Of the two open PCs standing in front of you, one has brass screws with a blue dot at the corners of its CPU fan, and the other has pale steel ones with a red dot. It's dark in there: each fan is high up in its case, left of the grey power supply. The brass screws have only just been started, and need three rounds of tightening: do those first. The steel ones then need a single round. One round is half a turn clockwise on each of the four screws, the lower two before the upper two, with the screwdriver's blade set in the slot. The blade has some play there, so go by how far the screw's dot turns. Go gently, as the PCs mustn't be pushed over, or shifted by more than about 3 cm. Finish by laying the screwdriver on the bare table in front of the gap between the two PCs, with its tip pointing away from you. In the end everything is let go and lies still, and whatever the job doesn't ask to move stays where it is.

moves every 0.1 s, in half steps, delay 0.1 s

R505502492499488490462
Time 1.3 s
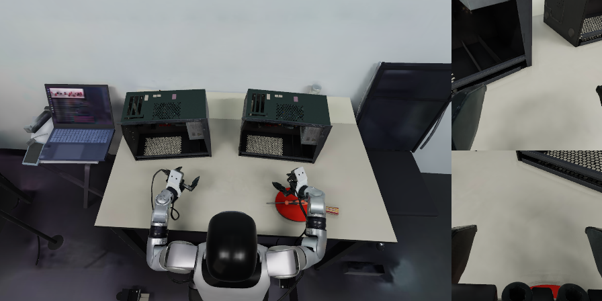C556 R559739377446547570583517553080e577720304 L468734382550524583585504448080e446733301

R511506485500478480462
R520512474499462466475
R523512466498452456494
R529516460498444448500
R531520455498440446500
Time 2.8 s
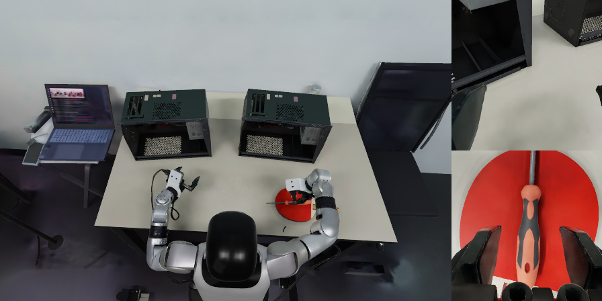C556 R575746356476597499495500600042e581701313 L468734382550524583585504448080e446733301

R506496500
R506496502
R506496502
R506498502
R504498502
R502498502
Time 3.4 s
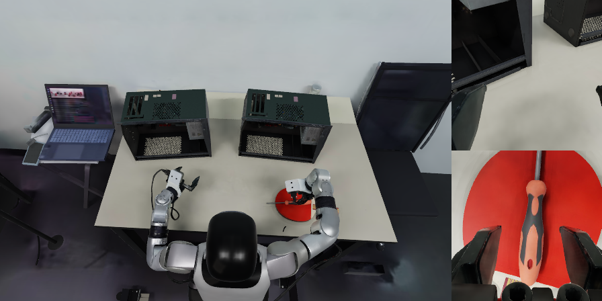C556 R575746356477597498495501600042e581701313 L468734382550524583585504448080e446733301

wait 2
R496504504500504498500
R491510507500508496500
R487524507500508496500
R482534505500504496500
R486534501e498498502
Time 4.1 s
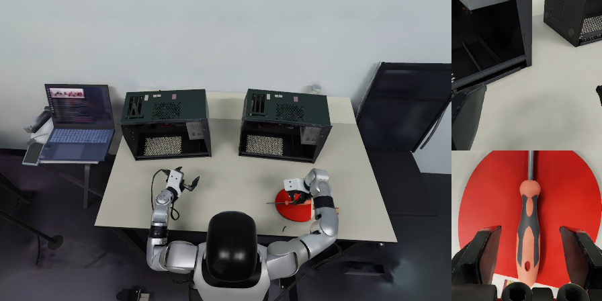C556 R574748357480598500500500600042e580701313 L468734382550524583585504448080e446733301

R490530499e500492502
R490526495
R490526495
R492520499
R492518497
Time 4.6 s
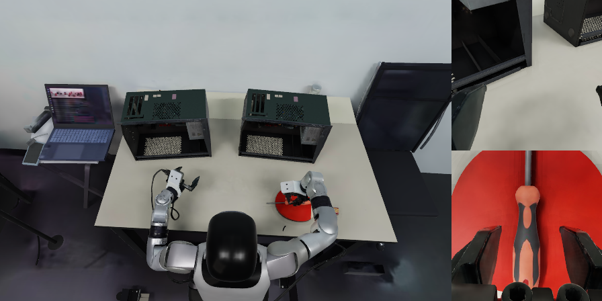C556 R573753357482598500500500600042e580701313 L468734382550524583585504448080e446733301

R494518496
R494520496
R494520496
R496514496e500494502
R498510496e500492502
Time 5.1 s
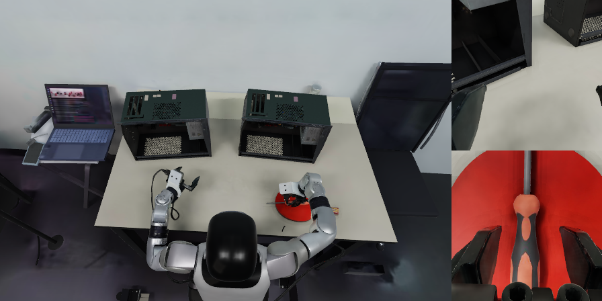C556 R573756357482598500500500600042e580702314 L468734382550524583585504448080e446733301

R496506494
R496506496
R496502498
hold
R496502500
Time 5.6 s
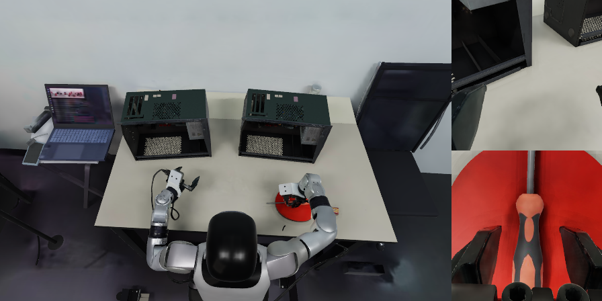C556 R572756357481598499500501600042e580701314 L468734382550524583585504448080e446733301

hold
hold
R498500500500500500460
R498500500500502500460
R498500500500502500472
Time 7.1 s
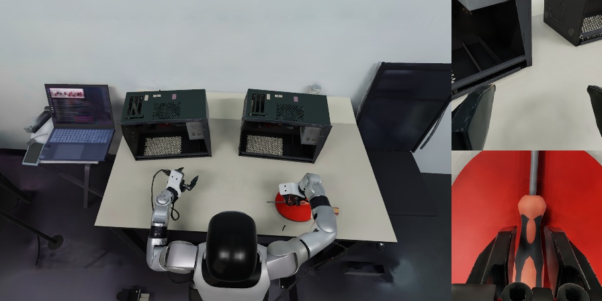C556 R573754357481598499501501600019e580700314 L469734381549523584585510448050e446733300

R473410510501502510490 L521474492544502553495
R443428521500508522490 L525470492551502562500
R418452529500514530490 L529466490555502566500
R402468534499516536490e480490530 L529466488556506568500
R399470536501516538490e478490532 L529468488554510570500
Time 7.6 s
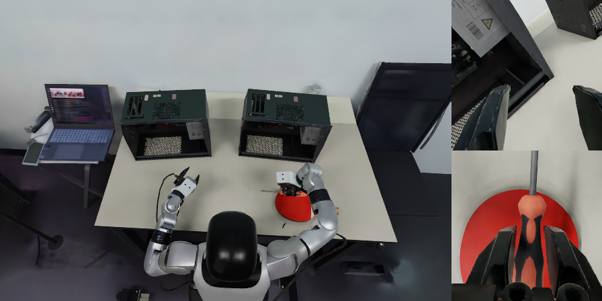C556 R560740362466594502508501600019e578696317 L474729379542512590568561460045e444732296

R401476536499516538490 L529470488552514570500
R401480536497518538490 L531472487548516572500
R401472540499518538490 L529476486546516573500
R403466542501518538490 L527474488546516571500
R403466542501518538490 L529472486546518571500
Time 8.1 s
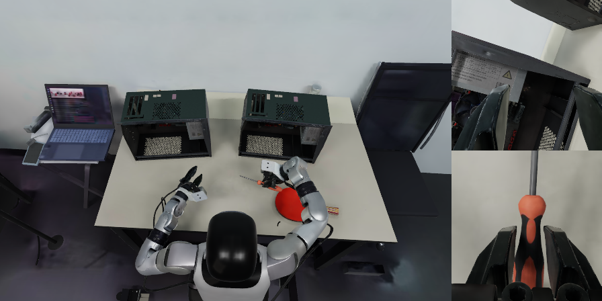C556 R537735370442581506519506598019e572698324 L479723377549505587520597484045e439726297

R403466544501518538490 L527472488542518573500
R403464544503518538490 L527472488540518575500
R403462544503518538490 L525474488536518575500
R415464539503516534490 L525476488534518576500
R424468534502514530490 L523476490534518576500
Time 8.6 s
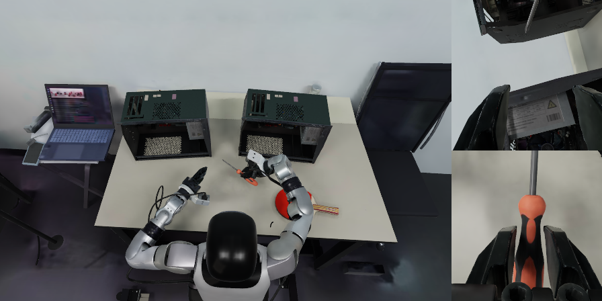C556 R516731379424563516530513594019e563701330 L486717374558511580464592514045e434719303

R442472527502510524490 L538486519529514560500
R454476522503508518490 L550500548522508546500
R473480514503504510490 L554516570510502525500
R484484505504500506490 L546530577501496514500
R492486503 L531530566496494506500
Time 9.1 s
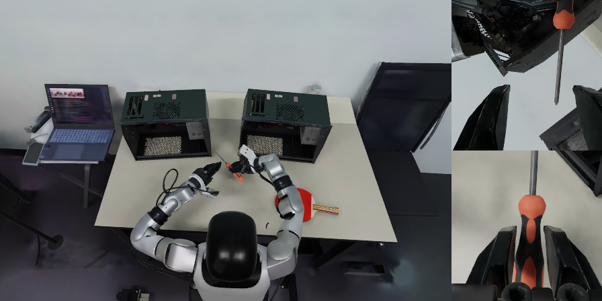C556 R508728384419554522536516592019e558703332 L499715383562516577441574532045e438716315

R492488499 L520522555498494506500
R492490499 L505512534498496504500
R492490499 L497502518
R494492498 L493496509
R494492498 L495490508
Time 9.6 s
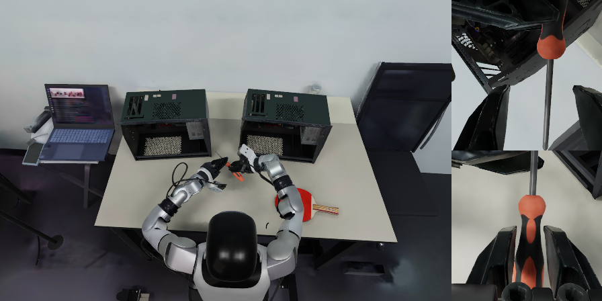C556 R508728384418553522535516592019e558703332 L502720388561520577439573529045e444718321

R494494498 L495490508
R498496500 L495490508
L496490504
L496490504
L498492502
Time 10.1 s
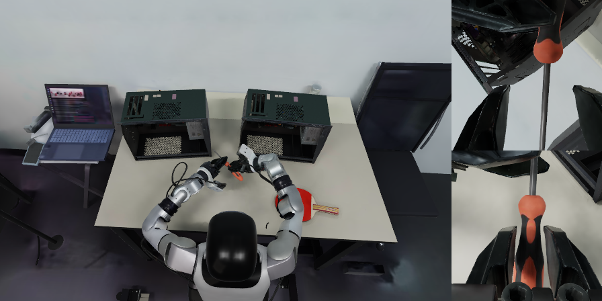C556 R507727383418553522534515593019e558702332 L501719389560520577439573529045e444717321

L498494502
hold
hold
hold
hold
L500500500500500500460
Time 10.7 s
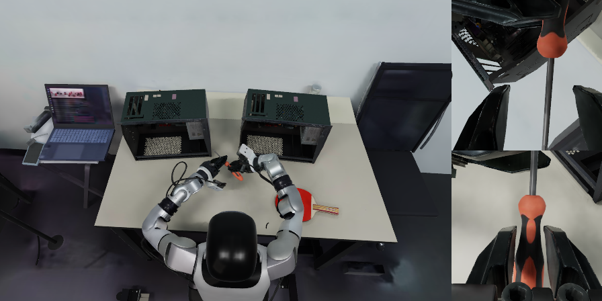C556 R507727383418553522534515593019e558702332 L501718389560519577439573530045e444717322

L500500500500498500460
L500500500500498500470
L500500500500500500490
L504498498
L504498498
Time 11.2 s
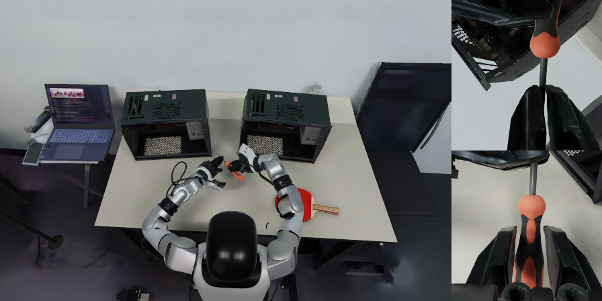C556 R507726384418553522534515593019e558702332 L501719390559520578438573528004e444717322

L504498498
L504498498
L504498498
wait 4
R500502500498500500526
R500502500498500500526
R500500500500500500520
L492508505
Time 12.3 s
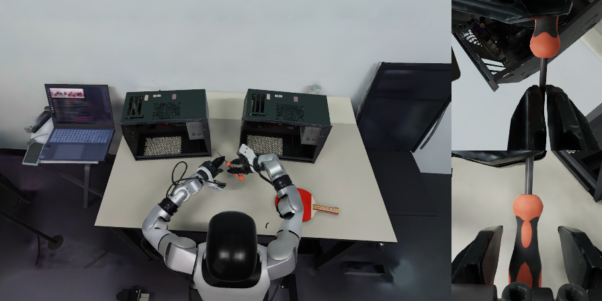C556 R507727383418553521534516593043e558702332 L502718389561518577439573531004e444717322

L492508505
L494506504
L496504502
R520486496 L496504502
R540476493
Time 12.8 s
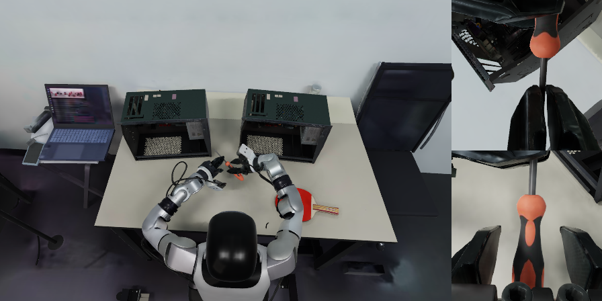C556 R508726383418553521534515593043e559701331 L501718389560519578438573530004e444717322

R561460483
R572452476
R580448474 L502502500493504491497
R580448474 L506502498486506479497
R552468474503506510500 L512502495475512462497
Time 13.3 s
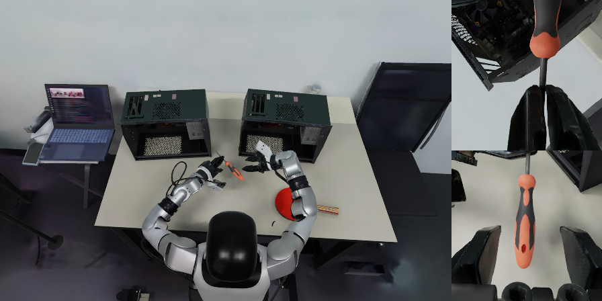C556 R525716379418553522535515593043e569699325 L501719389562519576442576528004e444718322

R524488474508514519500 L514498495470516452497
R505502463515522531500 L514498497463520445497
R505496459519530539500 L516500495461522441497
R506488455526536544500 L514496495465520445497
R507478457532538548500 L514490495470518448497
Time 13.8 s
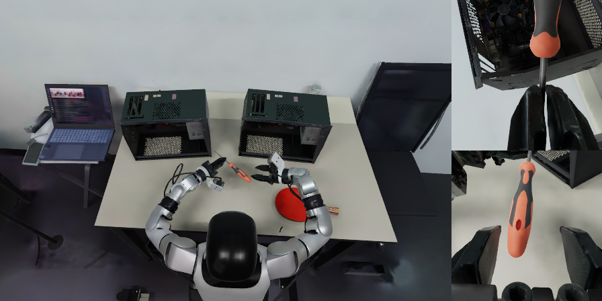C556 R531720371416535541549518585043e579708311 L504721389576511564478597509004e447720322

R509474463532536544500 L510488497477514460497
R512472469531532538500 L508488497483510469497
R510476477524526528500 L506488498493506483497
R511484483518520521500 L506488496497506490497
R507490491511512511500 L504488498500504494497
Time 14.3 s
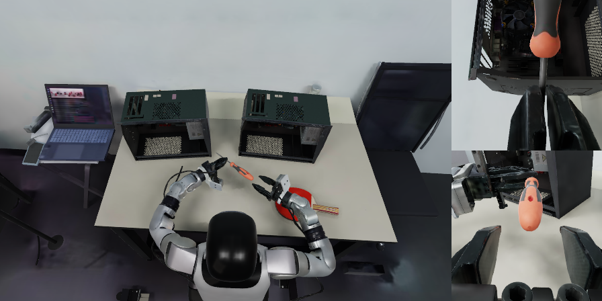C556 R532718364423505563563519575043e580719293 L505721389580504559496600498004e449721323

R506498496506506504500 L504488498500504494497
R506502498 L504488498
R506506498 L506486496
R504506498 L504490498
R504508498 L504492498
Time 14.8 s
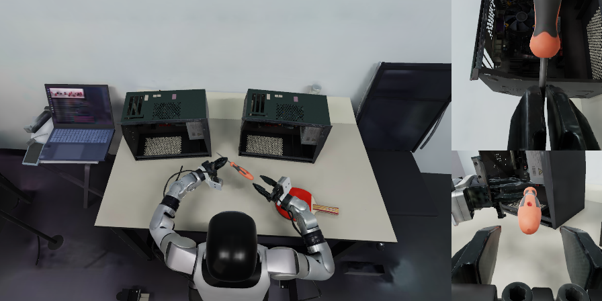C556 R532717364424501565564518575043e580721291 L506720389581503558498600498004e449720324

R502504498 L502496498
hold
hold
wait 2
R500500502489500509500
R500500502478500520500
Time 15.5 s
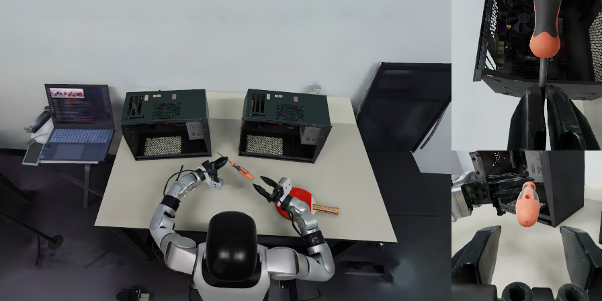C556 R533718363425502566565519574043e580721290 L506719388581502558499600498004e449720324

R496502502461500533500
R496500506449502542500
R496500506442502551500
R496502504438500553500
R494502504436500555500
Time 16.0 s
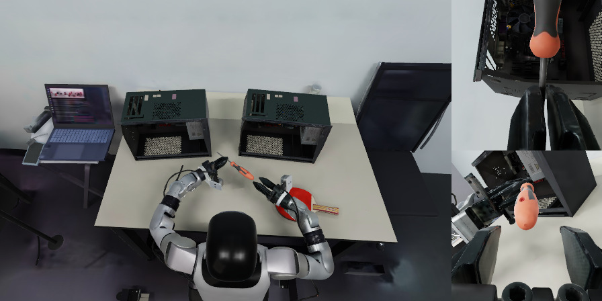C556 R532718365425502566553561558043e576723293 L506719388582502558499600498004e449720324

R494498504436500555500
R494498502436500555500e380594554
R495506508450496558500e343604571
R500514494475492534500
R513526491488496503500
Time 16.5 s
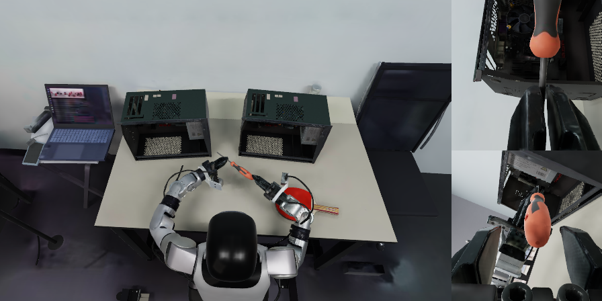C556 R532717368426496567519595526043e561734300 L506719388582502558499600498004e449720324

R497506490498494498500
R490498495500494500500
R488500495500494500500
R488496495500494500500
R488496495500494500500
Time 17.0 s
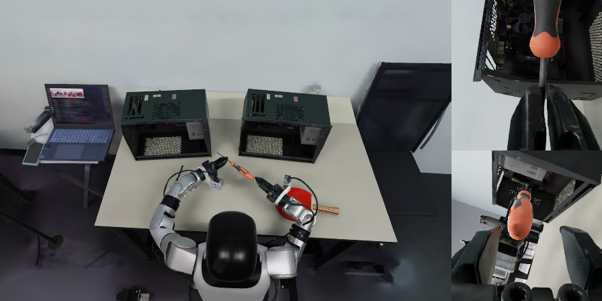C556 R532719367426498567521595525043e559735301 L506719388581502558499600498004e449720324

R492496497
R496494498
R498492498
R498492498
R500492496
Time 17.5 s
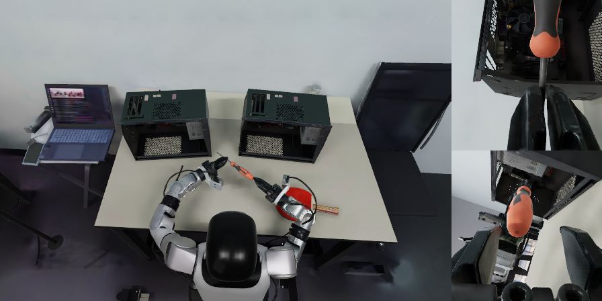C556 R531719367425499566521594525043e559734302 L506719388582502558499600498004e449720324

R500492496
R500492498
R500492498
R500492498
R498492496
R500492498
R500492498
R498492496
R498494496
R498492496
R498492496
R498494496
R498494498
R500494498
R500492496512498495500
R500490494521500486500
R504502498533504463500
R509532511535514441500e523494484
R513542517541518431500e534492475 L500506502
R516540521546520428500 L500504500
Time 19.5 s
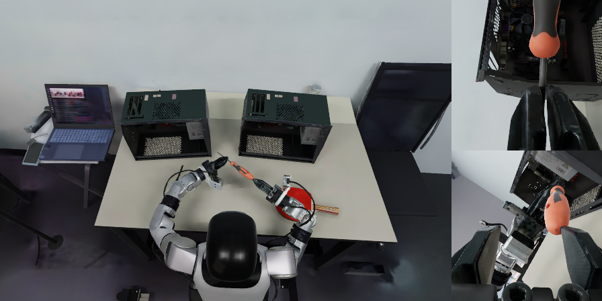C556 R529711362421488560529580554043e561734300 L506719388582502558499600498004e449720324

R518540525550522426500
R524538524552524426500
R528534524549526430500
R530532524545524434500
R530530524536524443500
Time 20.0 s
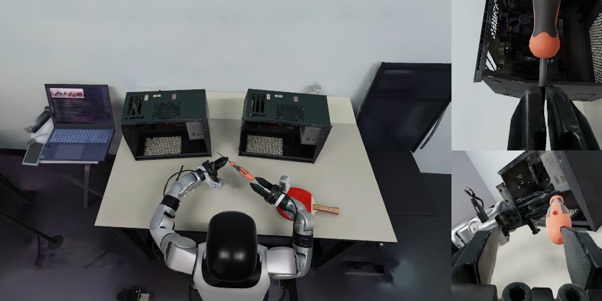C556 R528712360420491560552541575043e566733294 L506719388582502558499600498004e449720324

R530532526528522450500
R530532526515522461500
R530534526507522467500
R530534526502520472500
R530534526502520472500
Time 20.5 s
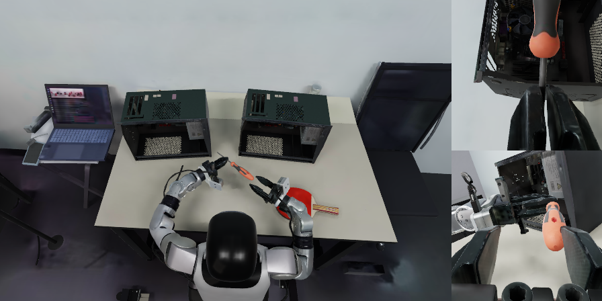C556 R528712360420492560556526578043e567732293 L506719388582502557499600498004e449720324

R530534526500520474500
R530534528500520474500
R528530526500520476500
R526526522500516478500
R522522518501514482500
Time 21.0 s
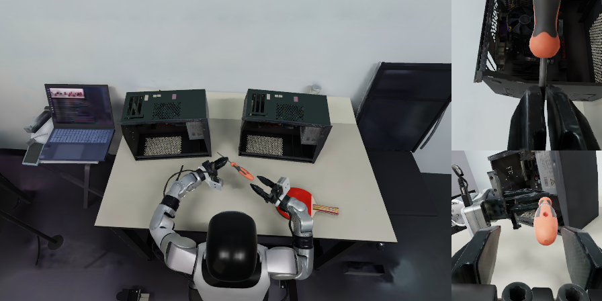C556 R530714362423496563561523576043e567732293 L506719388582502557499600498004e449720324

R515518513501510486500
R511512509499508492500
R506506506500504496500
R502502502
hold
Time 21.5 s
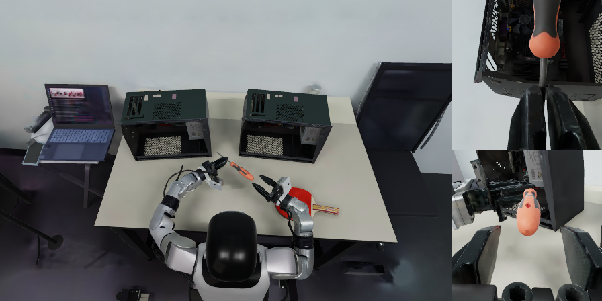C556 R532716363425501566565519573043e567732293 L506719388582502557499600498004e449720324

hold
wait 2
R489502507500502498500
R475504512500506494500
R458504523500504494500
R454502530
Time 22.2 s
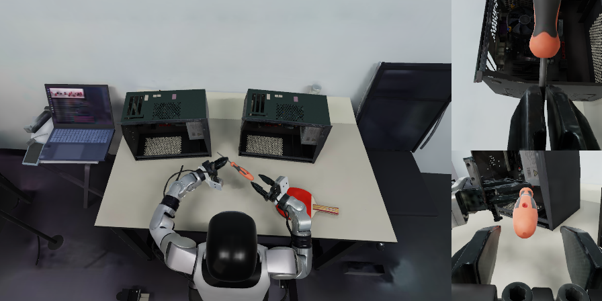C556 R529716366428502569568518571043e566733295 L506719388582502557499600498004e449720324

R460504529
R468510527
R474508522
R476504520
R481502516
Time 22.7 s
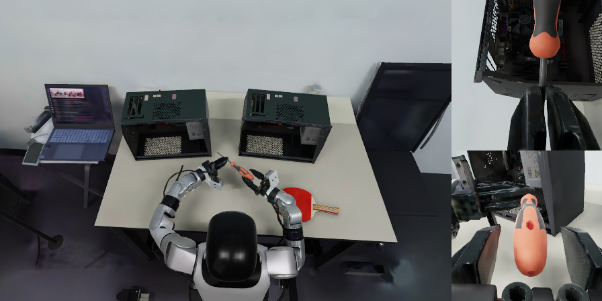C556 R522717371427503569568518571043e562733301 L506719388582502557499600498004e449720324

R483502513
R485500511
R485498511
R485498511
R485500509
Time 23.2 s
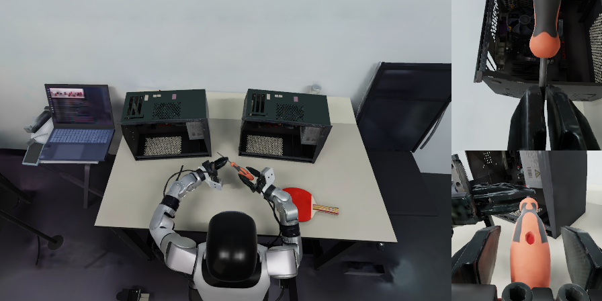C556 R519717374427504569568518571043e561733303 L506719388582502557499600498004e449720324

R489500507
R492498503
R496496500
R496496500
R496496500
R496496500
R496496500
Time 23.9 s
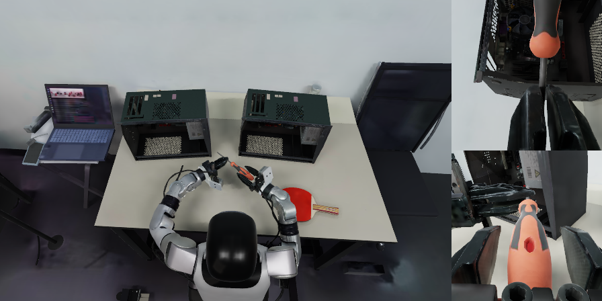C556 R518717375427504569568518571043e560733304 L506719388582502557499600498004e449720324

hold
hold
hold
hold
R500500500500500500460
R500500500500500500460
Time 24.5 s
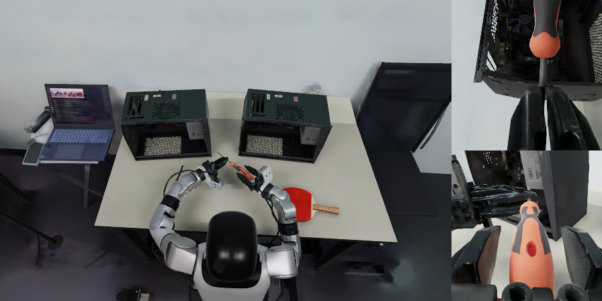C556 R518717375427504568568518571030e560733305 L506719388582502557499600498004e449720324

R500500500500500500470
R500500500500500500478
R500500500500500500478
R500500500500500500478
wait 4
L500500500500500500540
L500500500500500500540
L500500500500500500531
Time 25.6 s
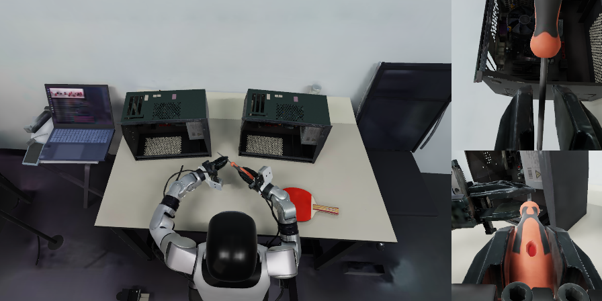C556 R518717375427504569568518571022e560733305 L506719388582502557499600498033e449720324

L500500500500500500511
hold
hold
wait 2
L481500485
L462500471
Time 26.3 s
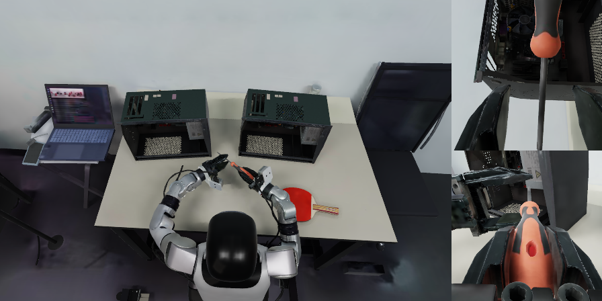C556 R518717375427504569568518571022e560733305 L505720388582503558498600498044e447720321

L434498455495496492500
L423494444493496485500
R508500501509504489490 L424500456477488468500
R516500505518508478490 L436502473466482453500
R529502508533514461490 L439508487457476443500
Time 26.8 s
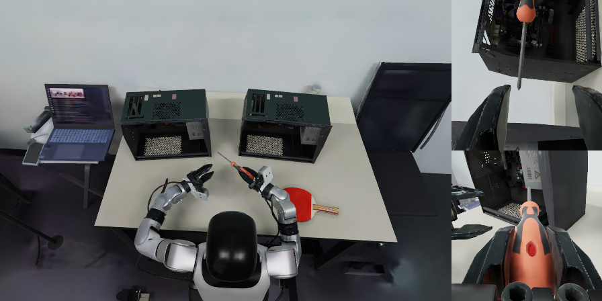C556 R519717376429504570570511570022e561732304 L489724378577501563512598484044e438721309

R539502511542518452490 L435516493453472446500
R545500512550522444490 L435520491453472446500
R545498512553522440490 L435522491453472444500
R547498512553524436490 L441520493458474449500
R549500514551524434490 L449518494462478455500
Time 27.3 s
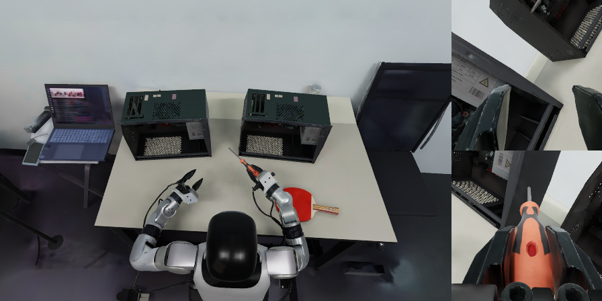C556 R528718378442505581573458554022e567730301 L475729375561498579554575460044e436723298

R551502516547524430490 L461514495471484466500
R553502516540524429490 L469512494476488474500
R553504514538526427490 L482508495487494485500
R555504514536526427490 L492506497493496493500
R555504516536526425490 L496504498
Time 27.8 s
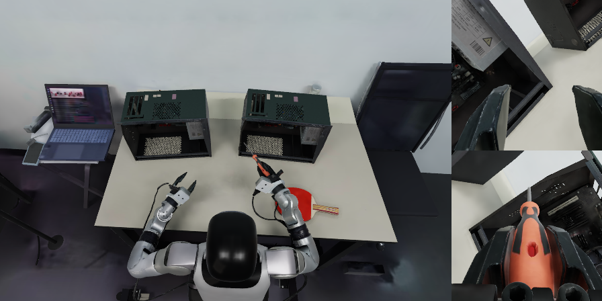C556 R539719382459504591543413524022e573726298 L470731374554500584568558456044e436724294

R557502515534526425490 L496506498
R557502515530526423490 L498506498
R557498515526528422490 L498506498
R560496517524530420490 L498504498
R562494517524530420490
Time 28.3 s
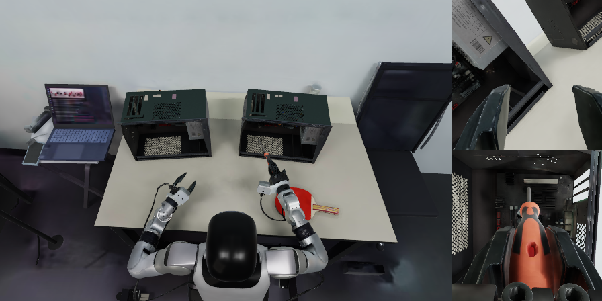C556 R549721385476504597488401501022e577722298 L470731374554501584569558456044e436724293

R564492517520530418490
R563492515518530418490
R559492513514526425490
R553492512511524433490
R545492508508520449490
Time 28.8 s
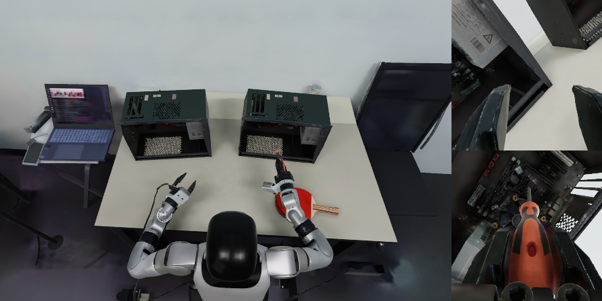C556 R560721388494504600436423499022e579718300 L470731374554501584569557456044e436724293

R539490507507516461490
R528488504506512475490
R522486502505508488490
R518486503506506494490
R516486503506504496490
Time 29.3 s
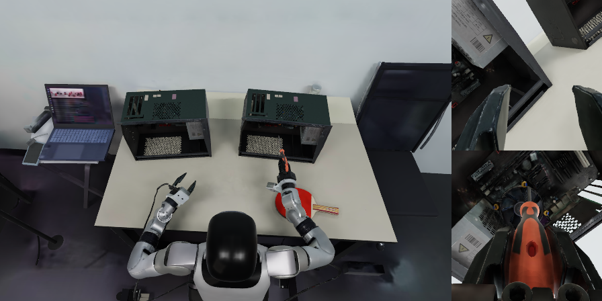C556 R563722389499504600425434501022e580716301 L470731374554501584569557456044e436724293

R516484503506504498490
R514484501506504498490
R514486501504504498490
R510490501
R506496500
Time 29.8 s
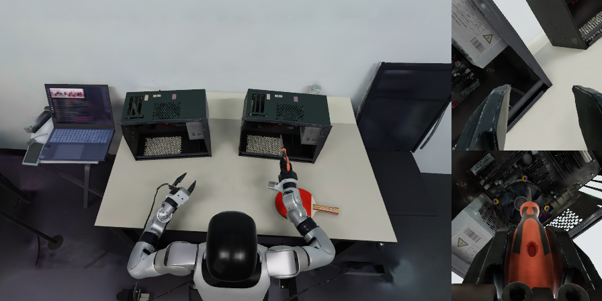C556 R565720389500502600424435501022e580716301 L470731374554501584569557456044e436724293

hold
hold
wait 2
R491502509500504500490
R482502520500506500490
R480508532500508500490
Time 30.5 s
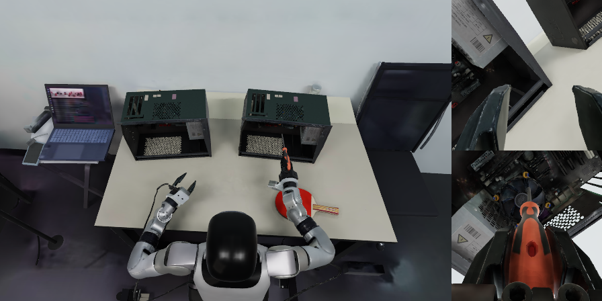C556 R564719391503500600424435502022e579716303 L470731374554501584569557456044e436724293

R487516535498508498490
R494514527498506498490
R500512524
R500508522498502500490
R496506524
